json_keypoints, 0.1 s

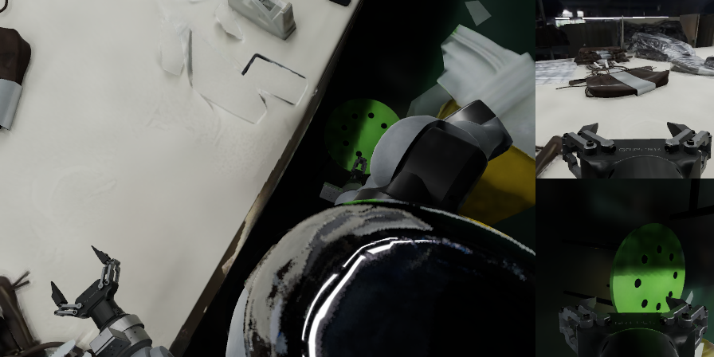R 62 -437 -236, 18 -60 -78, 23 -74 63, 102. L 422 227 172, 95 -13 -28, -14 -99 -2, 102. Camera 76 12 1013, 15 -20 -97, -80 -60 0
{"right": {"points": [40.2, -364.8, -143.0, 48.3, -392.1, -274.5, 75.7, -482.5, -197.7]}, "left": {"points": [307.5, 242.2, 205.0, 413.3, 166.7, 170.1, 430.2, 287.2, 173.0]}}

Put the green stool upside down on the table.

{"right": {"points": [43.5, -366.3, -169.7, 53.4, -403.8, -298.6, 77.8, -488.5, -214.5]}}
